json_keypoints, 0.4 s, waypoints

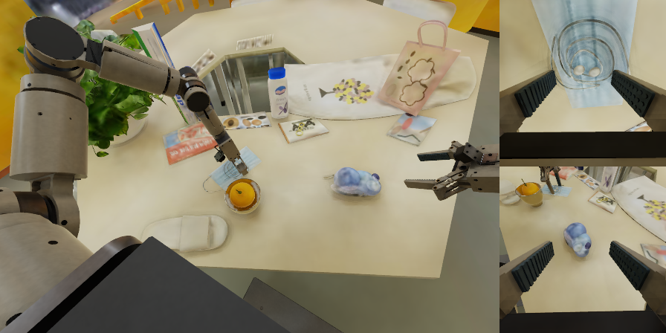R 592 -89 161, 10 74 -67, 99 -14 0, 74. L 514 368 13, 12 -7 -99, 50 87 0, 73. Base. Head 32 58. Camera 210 29 624, 42 41 -81, 50 -85 -17
{"right": {"points": [579.7, -177.3, 241.5, 545.4, -82.3, 161.3, 638.7, -95.4, 161.3]}, "left": {"points": [499.8, 376.3, 132.2, 536.7, 408.1, 13.2, 490.5, 327.9, 13.4]}, "base": [0.0, 0.0, 0.000], "head": [0.554, 1.021]}

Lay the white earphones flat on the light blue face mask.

{"right": {"points": [579.5, -177.3, 241.4, 544.7, -82.2, 161.3, 639.4, -95.6, 161.3]}, "left": {"points": [498.9, 376.9, 142.3, 536.1, 410.3, 23.2, 488.5, 327.4, 23.4]}, "head": [0.552, 1.020]}
